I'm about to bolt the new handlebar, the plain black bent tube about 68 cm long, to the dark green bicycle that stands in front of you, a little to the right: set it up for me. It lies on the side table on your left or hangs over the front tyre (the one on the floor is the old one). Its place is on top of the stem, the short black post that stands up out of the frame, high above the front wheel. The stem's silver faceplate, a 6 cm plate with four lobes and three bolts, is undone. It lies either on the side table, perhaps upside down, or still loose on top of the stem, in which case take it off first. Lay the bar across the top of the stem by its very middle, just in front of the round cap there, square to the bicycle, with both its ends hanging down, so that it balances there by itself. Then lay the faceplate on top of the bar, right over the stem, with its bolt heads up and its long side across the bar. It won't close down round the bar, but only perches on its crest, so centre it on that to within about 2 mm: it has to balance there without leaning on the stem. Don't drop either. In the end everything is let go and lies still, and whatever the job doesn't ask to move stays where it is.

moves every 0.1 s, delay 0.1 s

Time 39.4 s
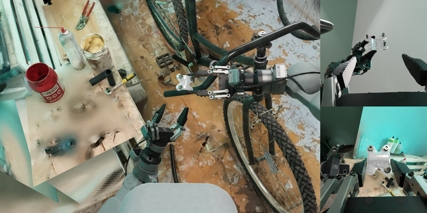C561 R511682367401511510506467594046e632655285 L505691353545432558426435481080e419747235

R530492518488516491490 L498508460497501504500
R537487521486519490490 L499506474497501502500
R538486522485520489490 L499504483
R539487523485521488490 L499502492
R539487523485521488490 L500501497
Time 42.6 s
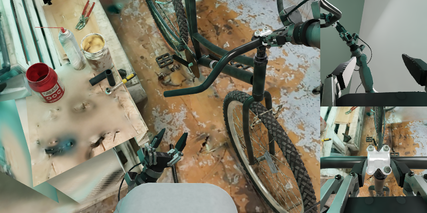C561 R575690413469573561590501544046e614612280 L505694338549437559429431486080e410739221

R502501499
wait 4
R500499500
R500497500
R500498500e490490501
R501499500e487488501
hold
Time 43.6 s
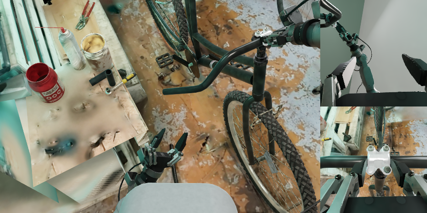C561 R576690413469574560590501544046e612610280 L505694338549437559429431486080e410739221

hold
hold
hold
hold
R499499500500500500516
R499499500500500500516
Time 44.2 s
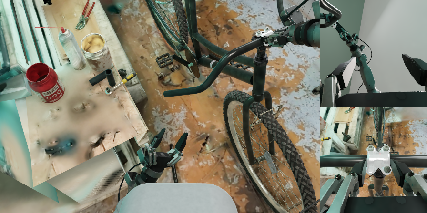C561 R576690413470574560590501544046e610608280 L505694338549437559429431486080e410739221

R499499500500500500514
R499500500500500500506
hold
hold
hold
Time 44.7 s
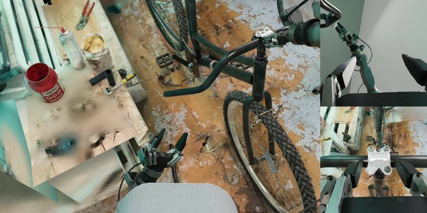C561 R576690413470574560590501544060e610608280 L505694338549437559429431486080e410739221

hold
R502494497
R504489493
R506482490
R507480487e492485484
R510472482e489481478
R513466479
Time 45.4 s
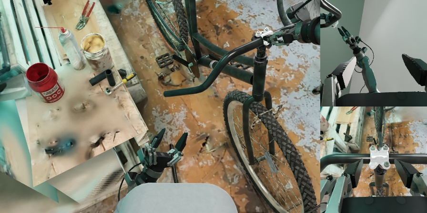C561 R578682408469574560589501545061e609605274 L505694338549437559429431486080e410739221

R513467480
R510470482
R507480487e484484486
R506487493e478483493
R506497496
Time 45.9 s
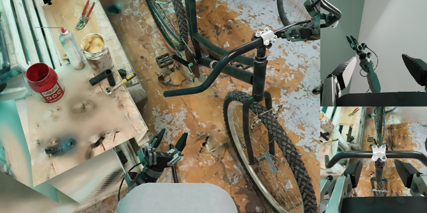C561 R581668400469574560589501545061e605598264 L505694338549437559429431486080e410739221

R505500499
hold
hold
hold
hold
